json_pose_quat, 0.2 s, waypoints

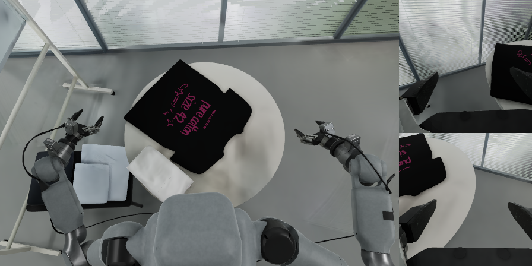R 419 -465 173, 76 29 -59, 35 -94 -1, 100. L 537 450 160, 89 -38 -27, -38 -92 3, 100. Camera 49 -16 1133, 35 0 -94, -5 -100 -2
{"right": {"position": [0.419, -0.465, 0.173], "rotation": [0.083, -0.877, -0.156, -0.446], "gripper": 0.100}, "left": {"position": [0.537, 0.450, 0.160], "rotation": [0.132, 0.782, -0.145, 0.591], "gripper": 0.100}}

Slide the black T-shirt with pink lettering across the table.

{"right": {"position": [0.424, -0.456, 0.172], "rotation": [0.085, -0.873, -0.154, -0.454], "gripper": 0.061}, "left": {"position": [0.539, 0.442, 0.161], "rotation": [0.129, 0.786, -0.146, 0.587], "gripper": 0.061}}
